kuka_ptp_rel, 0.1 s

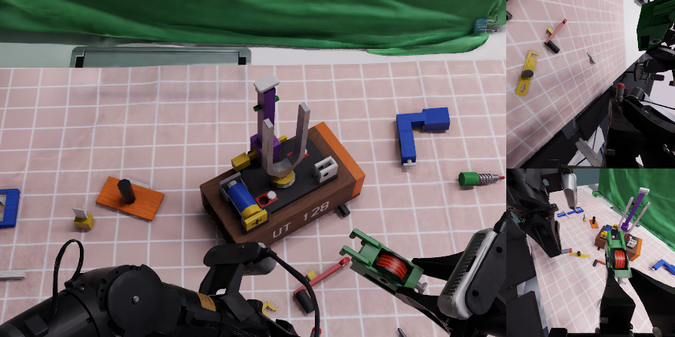R joints -3 60 -37 58 54 -91, 238 -149 210, 44 67 -60, 86 -51 6, 32. L joints -45 80 -53 -53 43 2, 166 -31 182, -2 -74 -67, -25 -64 72, 9. Camera -1 14 861, 49 1 -87, 3 -100 0

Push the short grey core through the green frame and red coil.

R: GRIP(0.0)
L: PTP_REL {A1 -0.03, A2 0.06, A3 -0.34, A4 -0.43, A5 0.16, A6 -0.16}
L: GRIP(0.0)
